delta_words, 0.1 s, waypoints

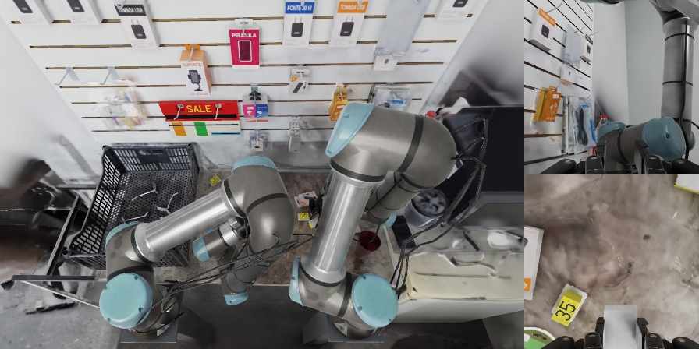R 218 1089 487, -17 97 -16, 49 -5 -87, 33. L 62 815 430, 86 -31 40, 42 0 -91, 33. Camera 1162, 0 83 55, 100 0 0

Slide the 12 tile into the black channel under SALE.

R right 17 down 9 away 7 tipaway 8 ccw 12 tipright 6 close 33 L right 1 down 1 tipaway 0 close 1
